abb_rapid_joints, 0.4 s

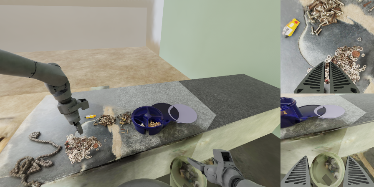R joints -99 -2 15 -151 6 -58 10, 352 -298 11, 71 1 -71, 1 -100 0, 119. L joints -67 48 151 -84 -80 48 -29, 498 398 56, 1 0 -100, -67 -74 0, 14. Base. Camera 39 24 637, 84 0 -55, 0 -100 0
T_ROB_R: MoveAbsJ [-99.2,-2.4,14.7,-151.1,6.2,-57.5,9.6], vmax, fine, tool0;
T_ROB_R: g_MoveTo 118.9;
T_ROB_L: MoveAbsJ [-66.8,47.7,150.7,-84.2,-79.6,47.7,-29.1], vmax, fine, tool0;
T_ROB_L: g_MoveTo 14.3;
Set_base [0.0,0.0,0.0];

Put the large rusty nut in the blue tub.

T_ROB_L: MoveAbsJ [-66.9,47.3,150.7,-83.9,-79.7,48.0,-29.5], vmax, fine, tool0;
T_ROB_L: g_MoveTo 11.9;
Set_base [-0.1,0.1,0.0];
